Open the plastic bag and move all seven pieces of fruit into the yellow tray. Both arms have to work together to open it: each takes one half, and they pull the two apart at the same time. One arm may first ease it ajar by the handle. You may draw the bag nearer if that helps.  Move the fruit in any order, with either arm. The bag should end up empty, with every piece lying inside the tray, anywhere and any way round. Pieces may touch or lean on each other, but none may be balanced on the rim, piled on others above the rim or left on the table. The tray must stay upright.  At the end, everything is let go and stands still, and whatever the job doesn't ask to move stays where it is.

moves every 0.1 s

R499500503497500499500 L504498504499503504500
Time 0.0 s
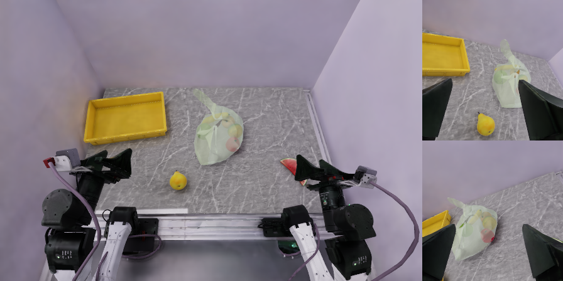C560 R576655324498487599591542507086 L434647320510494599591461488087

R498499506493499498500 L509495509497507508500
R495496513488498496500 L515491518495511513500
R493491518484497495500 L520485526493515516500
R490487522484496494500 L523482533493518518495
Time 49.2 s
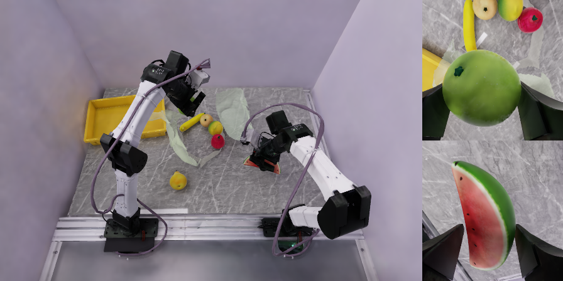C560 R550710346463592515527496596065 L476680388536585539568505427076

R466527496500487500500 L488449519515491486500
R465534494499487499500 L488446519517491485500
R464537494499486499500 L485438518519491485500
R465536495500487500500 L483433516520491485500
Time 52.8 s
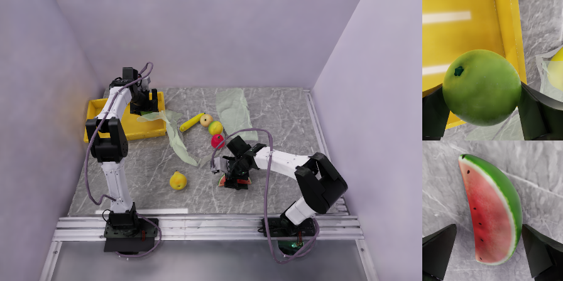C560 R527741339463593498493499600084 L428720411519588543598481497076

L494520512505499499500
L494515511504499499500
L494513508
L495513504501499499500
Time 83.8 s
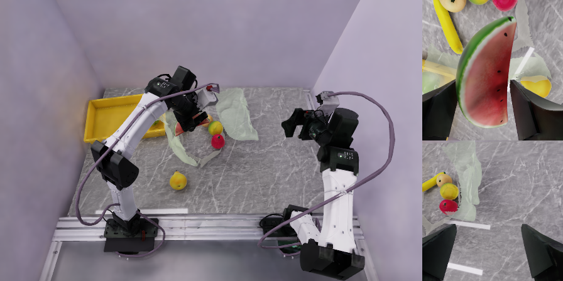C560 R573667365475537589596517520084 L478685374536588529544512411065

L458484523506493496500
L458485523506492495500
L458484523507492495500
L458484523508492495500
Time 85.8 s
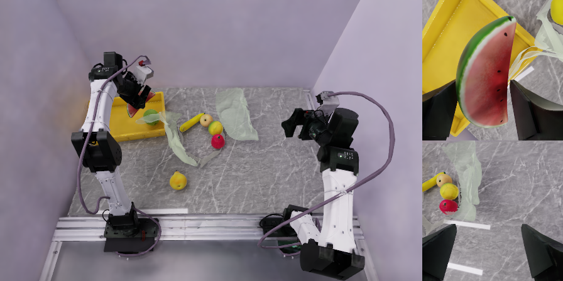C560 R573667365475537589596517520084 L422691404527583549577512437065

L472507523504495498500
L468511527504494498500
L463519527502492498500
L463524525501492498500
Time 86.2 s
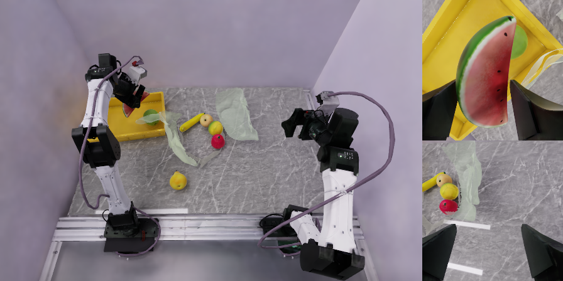C560 R573667365475537589596517520084 L414698410525583550581510442065

L466524524501493498500
L469523524501493498500
L469522525502494498500
L469523525502493498500
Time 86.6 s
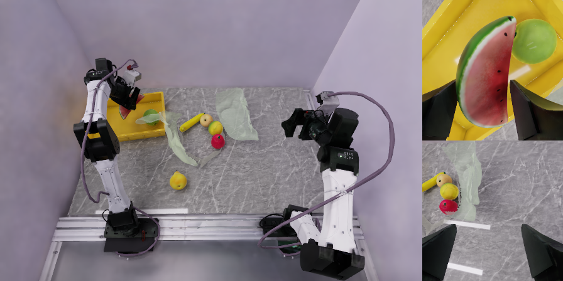C560 R573667365475537589596517520084 L406709415523585548584507446065

L472526525503494498500
L474527526503494499500
L476528527504494499500
L483528526505495499500
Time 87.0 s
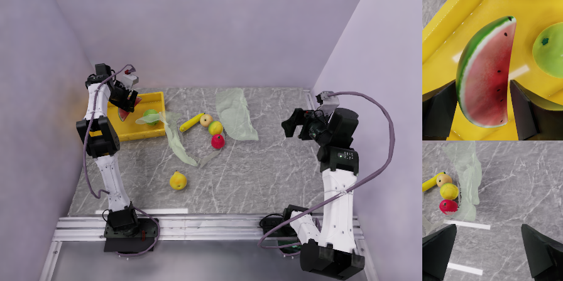C560 R573667365475537589596517520084 L399721421522585547586506449065

L488527522505495499500
L492523517505496499500
L494521514504496499500
L495516510503497499500
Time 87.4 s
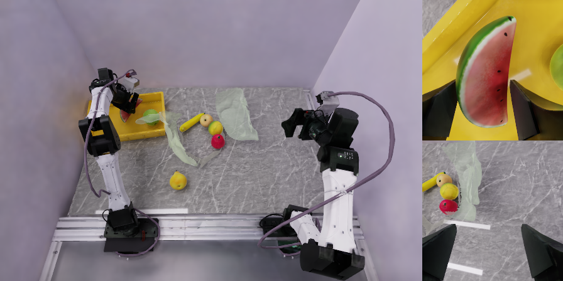C560 R573667365475537589596517520084 L398728425521584550587508450065

L496516506502497499500
L498515503500497499500
L499514501499497498500
L499511502
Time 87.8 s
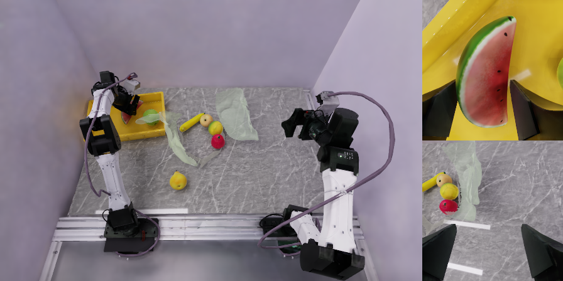C560 R573667365475537589596517520084 L398732425521584549587507451065

L498511501
L499512500499498499500
L499513499
L499510500
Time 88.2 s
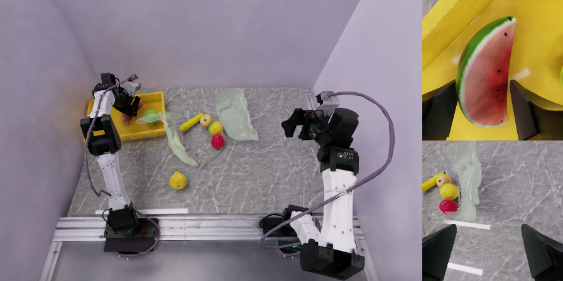C560 R573667365475537589596517520084 L398735425521585549587506451065

L498508500499498499517
L498507500499498499517
L498506500499498499514
L498505500
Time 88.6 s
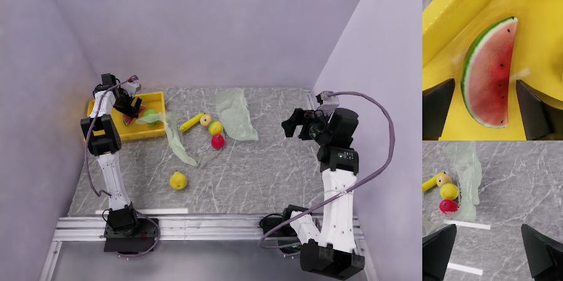C560 R573667365475537589596517520084 L398736425522585548587506451080

L497503500
L498502501
L499501501
hold
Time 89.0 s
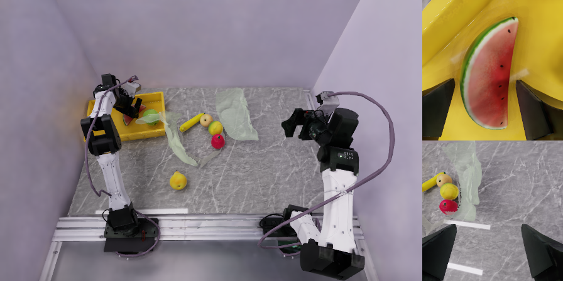C560 R573667365475537589596517520084 L398737425522585548587505452080

hold
hold
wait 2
L498492494
L496485488499500500500
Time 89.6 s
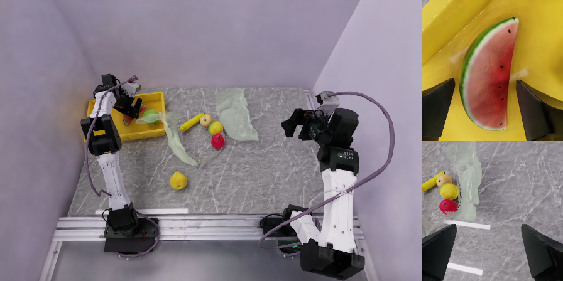C560 R573667365475537589596517520084 L398737425522585548588505452080

L497470483499499500500
L498452479500498501500
L510434483503497502500
L521419491507496504500
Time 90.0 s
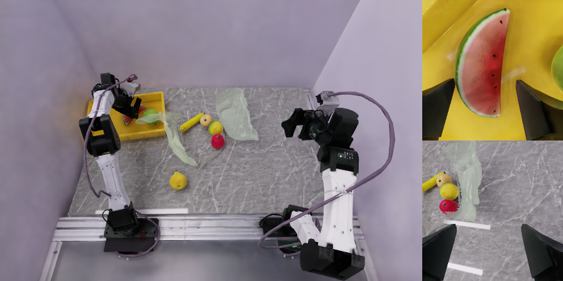C560 R573667365475537589596517520084 L399731422521585547588504453080

L519431496507496504500
L529435497507497504500
L536438497507497504500
L541434495508495504500
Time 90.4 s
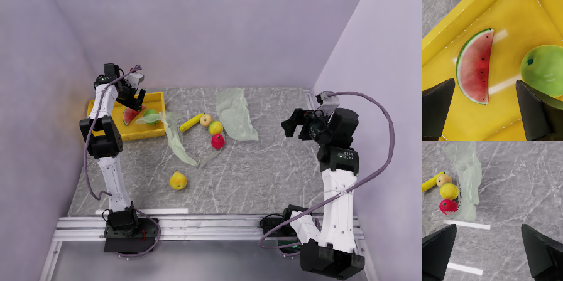C560 R573667365475537589596517520084 L408718423518583552589508455080

L546424495510494504500
L532432495510495503505
L527439493510494502505
L524451491508494502500
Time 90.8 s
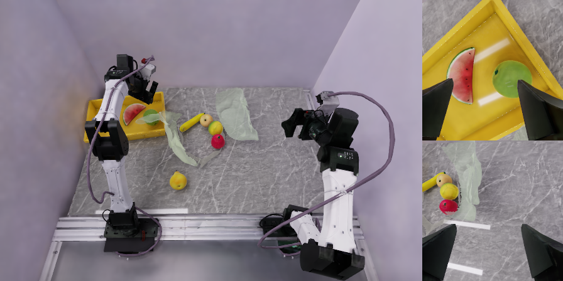C560 R573667365475537589596517520084 L423704423517579558589513456085

L525458489506493502500
L519466489505494502500
L528468487505495501500
L530468485505495501500
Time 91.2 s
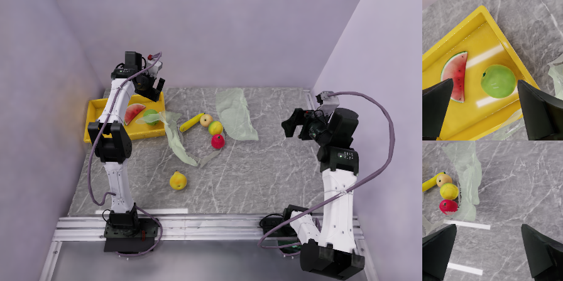C560 R573667365475537589596517520084 L432699422515578561590514460085

L534467484506494501500
L523469488506495501500
L526471487506495500500
L526473487507494500500
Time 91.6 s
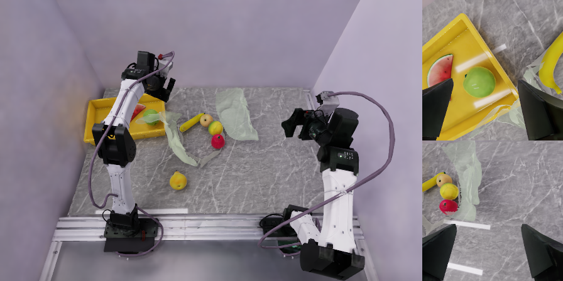C560 R573667365475537589596517520084 L443696419514577562591514461085

L530474484507493500500
L522474488507494500500
L528472487508495499500
L527473487509495499500
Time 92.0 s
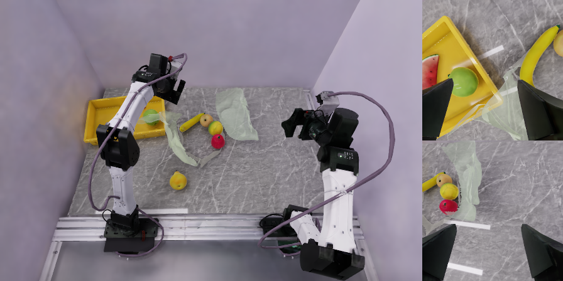C560 R573667365475537589596517520084 L454695415514577563592514462085

L530475483508494498500
L520475487508494499500
L525475486509494498500
L526477485509494497500
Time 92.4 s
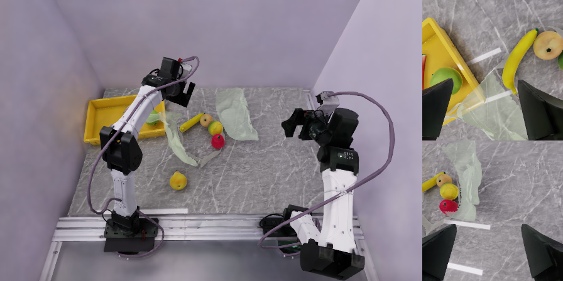C560 R573667365475537589596517520084 L464694411514575564592514464085

L530480481509493497500
L521478486509494497500
L524479486510494496500
L524480485510494496500
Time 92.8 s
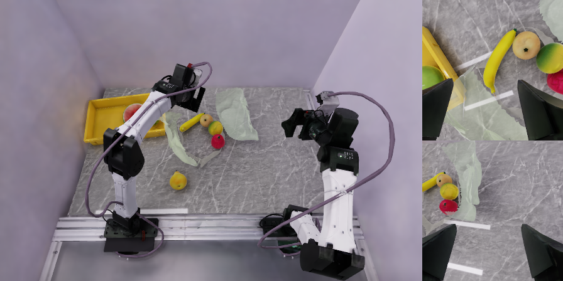C560 R573667365475537589596517520084 L475695405515574566593512466085

L527482482511493495500
L520481487510494496500
L523483486510495495500
L523484487511494494500
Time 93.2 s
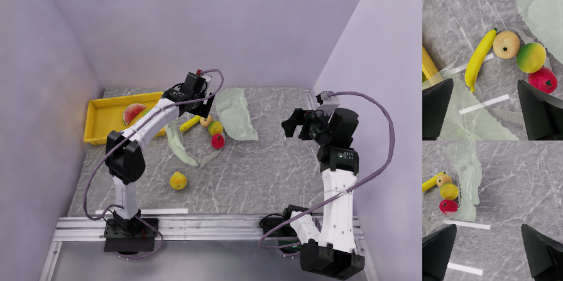C560 R573667365475537589596517520084 L485696400516571568594511467085

L525489483511493493500
L517486488511494494500
L522488487511495493500
L521490488512494492500
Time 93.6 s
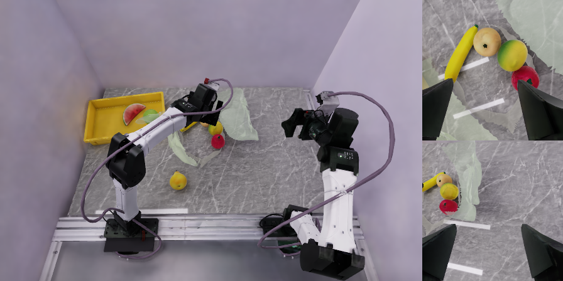C560 R573667365475537589596517520084 L494701394518569571595508468085

L523496485512494492500
L515492490511494493500
L517495490511495493500
L515497491511495492500
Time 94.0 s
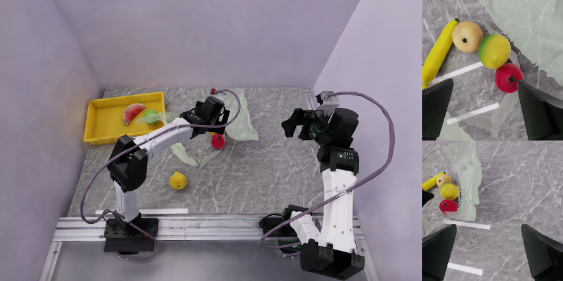C560 R573667365475537589596517520084 L501707388520566573595506469085

L513502489511495492500
L511508486510495492500
L513508484511496490500
L511503487511495490500
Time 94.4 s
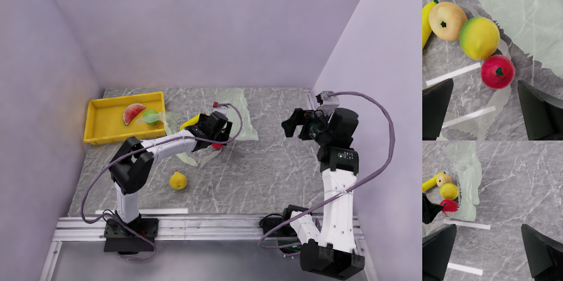C560 R573667365475537589596517520084 L505718381521564574595504470085

L507501487511495490500
L506498489511495490500
L503498488510495491500
L502494492509495492500
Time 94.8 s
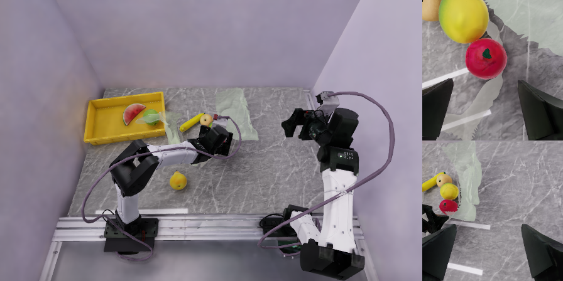C560 R573667365475537589596517520084 L507727375523561576595501470085

L500490495508496494500
L498487497508496495500
L495489497507496497500
L494490496506497498500
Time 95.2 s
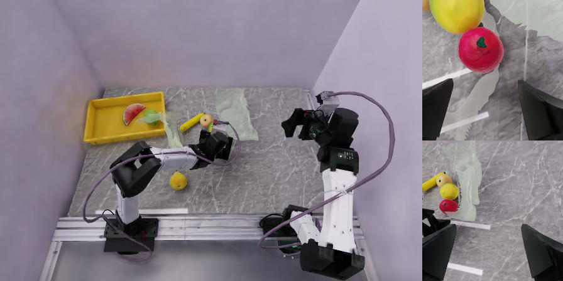C560 R573667365475537589596517520084 L508730372524560577596499471085

L495488497505497498500
L494487498505497498500
L494487498505497498500
L494488497505497498500
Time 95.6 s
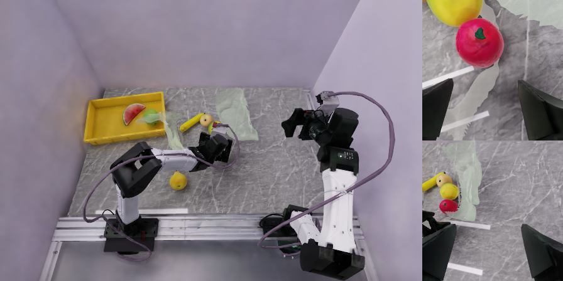C560 R573667365475537589596517520084 L507732370524560576596499470085

L495488498505497498500
L496486500505497498500
L496483502506497498500
L495483503506497498500
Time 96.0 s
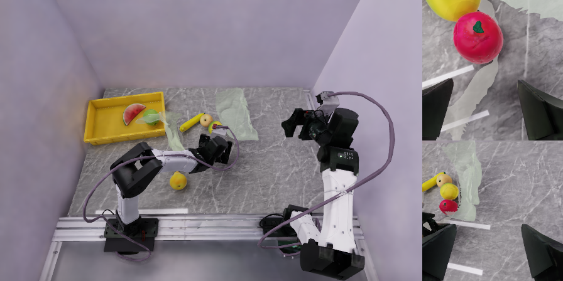C560 R573667365475537589596517520084 L507732369524560576595499470085

L495483503506497498500
L495483503505497498500
L496483503505497498500
L499487503504498499500
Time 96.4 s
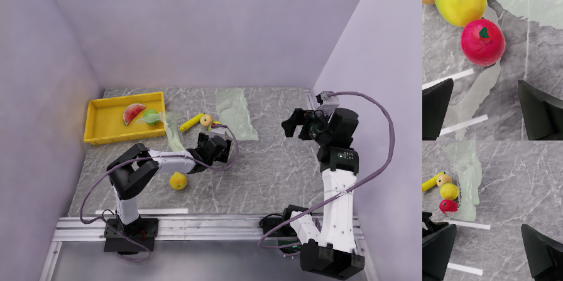C560 R573667365475537589596517520084 L506728370524557579596498472085

L499496501
L499504499
L498506499
L499506499
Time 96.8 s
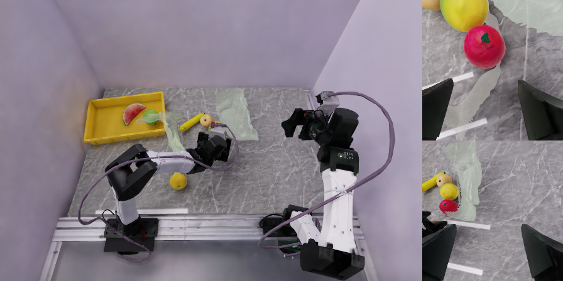C560 R573667365475537589596517520084 L506727370523555580596499473085

L499505499
L499505500
L499505500
L499505500
L499505499
L500505499
L503511507
L505518516498502501500
L508525526
L512522536
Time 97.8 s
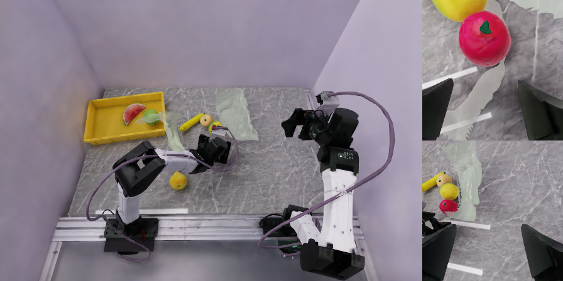C560 R573667365475537589596517520084 L505736372521560578596502472085

L515511539502501496500
L517502536503501495500
L515500529503501496500
L511503524502501497500
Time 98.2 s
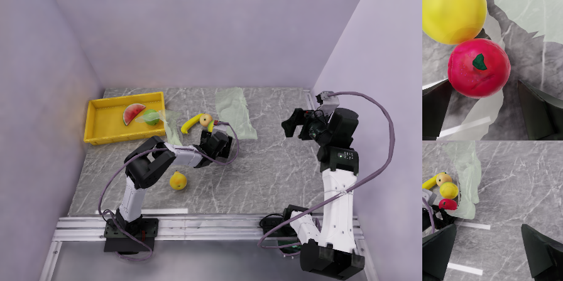C560 R573667365475537589596517520084 L508740381521558579596501473085

L508504516500501498496
L505504510
L503504505
L502504504
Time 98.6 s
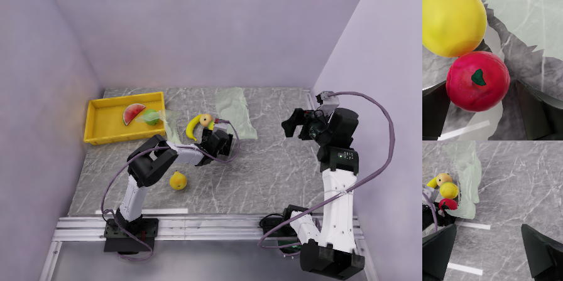C560 R573667365475537589596517520084 L509740384521556580596501473082

L502503503
L502503504
L502503503498501499494
L501504501498501500494
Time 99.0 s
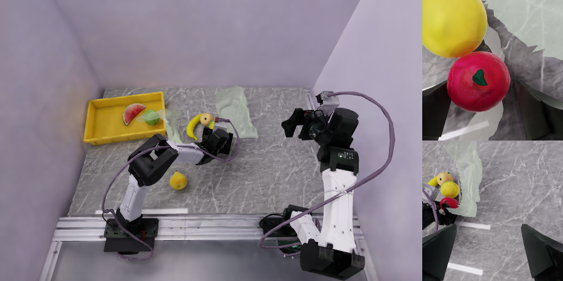C560 R573667365475537589596517520084 L510740385522556580596500474079

L500504498498501500488
L500504497499501500488
L500504496499501501488
L498504497499500501488
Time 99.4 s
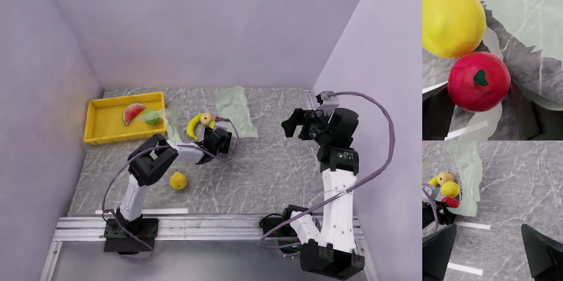C560 R573667365475537589596517520084 L510739386523556580596499473068

L498504497499500501488
L498504497499500501488
L498504497499500501488
L497504497499500502488
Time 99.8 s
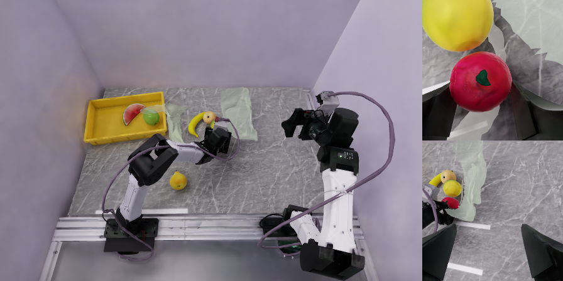C560 R573667365475537589596517520084 L510739386523556580596499473064

L497504497499500502494
L497504497499500502494
L495499494498500503494
L493494492497499504504
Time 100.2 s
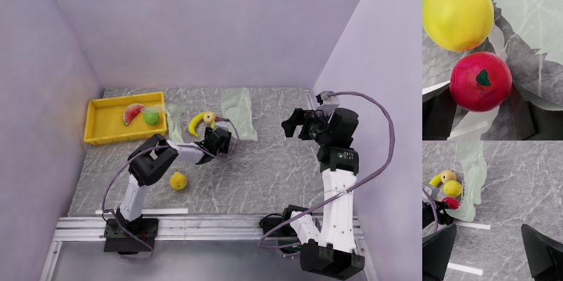C560 R573667365475537589596517520084 L510739386523556580596499473063

L491482486497499504500
L489469480498499503500
L491460480499499501500
L496451483503500498500
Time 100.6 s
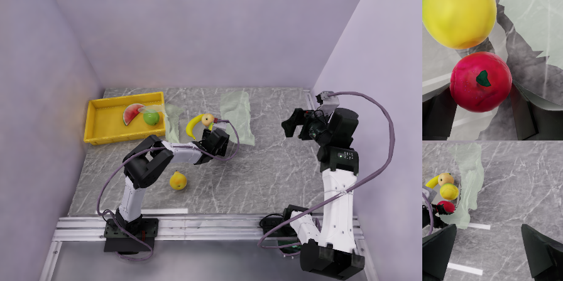C560 R573667365475537589596517520084 L506739380520563575596503472063

L503453493506500495500
L506456502508499493500
L508459508509498492500
L509461510509498492500
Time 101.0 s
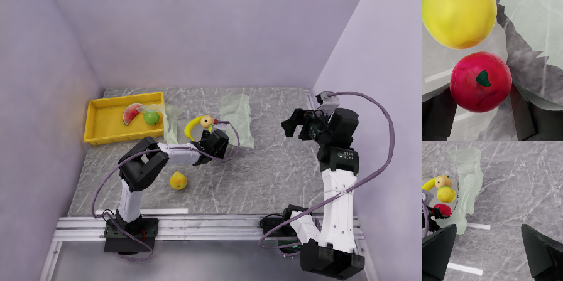C560 R573667365475537589596517520084 L505737376519565573596505471063

L510460510509498491500
L511459511510498490500
L511460511510498491500
L510466511509498492500
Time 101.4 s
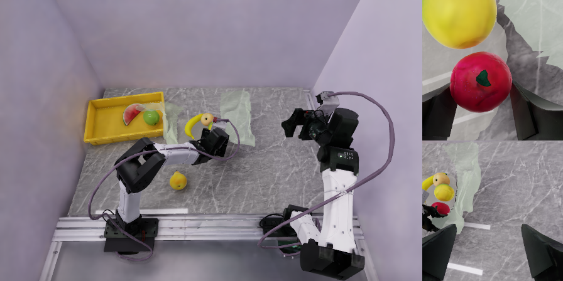C560 R573667365475537589596517520084 L506731377521562576596502471063

L507477509507498494500
L504490507504498497500
L502498505
L501500503
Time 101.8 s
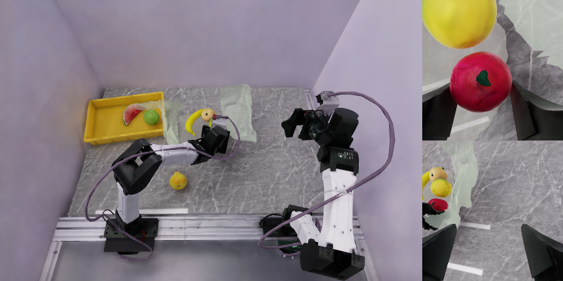C560 R573667365475537589596517520084 L507727378522557579596500473063

L502501502
L502501502
L501502501
L500504500
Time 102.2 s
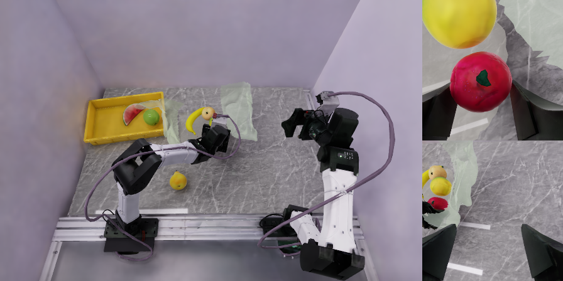C560 R573667365475537589596517520084 L508726379523556580596499473063

L499506499
L499507499
L499507499
L499506499
L499505499
L499504499
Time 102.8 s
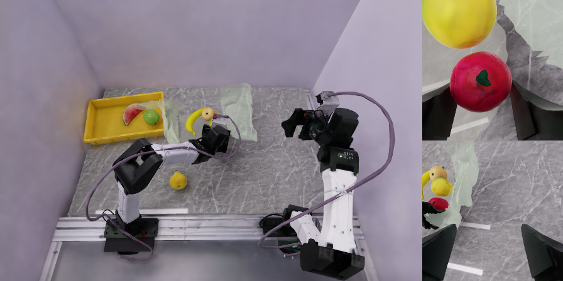C560 R573667365475537589596517520084 L508727379522557579596500473063

L499502499
hold
L499502499
L497497502497499501500
L495492505496498502500
L495476513495496501500
L494462520495495500500
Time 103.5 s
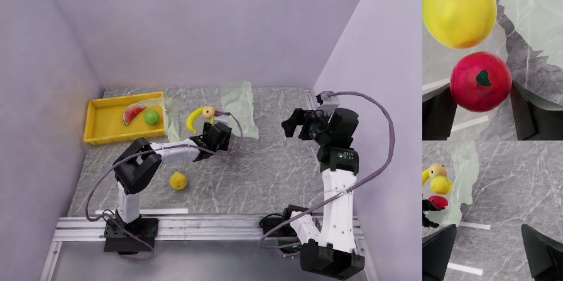C560 R573667365475537589596517520084 L509722381521558579597499474063

L489451524495493499500
L484448524495493498500
L479450518493493499500
L476452513493493499500
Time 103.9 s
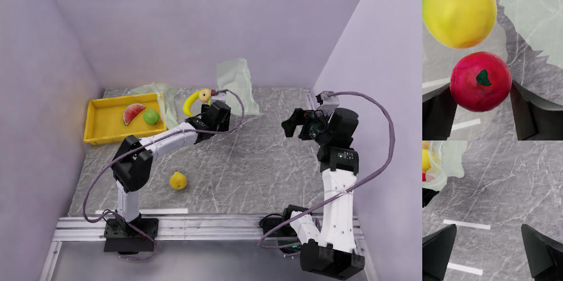C560 R573667365475537589596517520084 L507703391518556581598494482063

L470450511493492498500
L465450510493492496500
L457453510492490495500
L451455511493488493500
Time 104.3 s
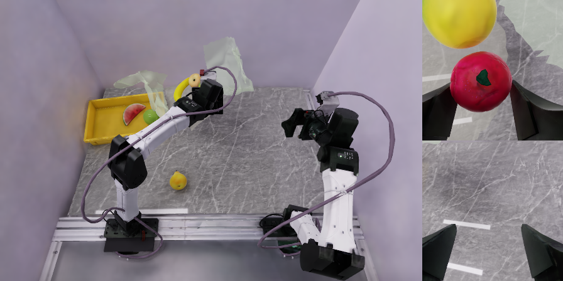C560 R573667365475537589596517520084 L498685398513556582599488492063

L445459512493487491500
L442466513493486490500
L445475511493486490500
L450481509494487490500
